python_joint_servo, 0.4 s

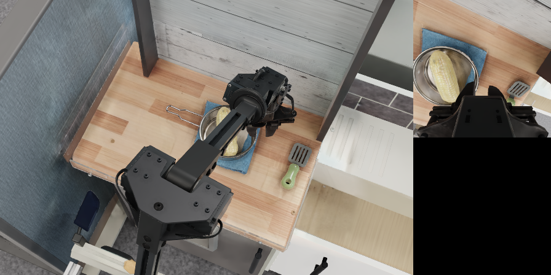R joints -7 20 11 1 56 -33, 351 -44 62, 4 -2 -100, 41 -91 3, 20. Camera -17 -105 850, 37 16 -92, 39 -92 0
arm.servo_j([-0.117, 0.341, 0.187, 0.020, 0.978, -0.573])
arm.gripper.move(0.020)

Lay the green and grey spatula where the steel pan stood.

arm.servo_j([-0.237, 0.179, 0.436, -0.207, 0.772, -0.123])
arm.gripper.move(0.032)
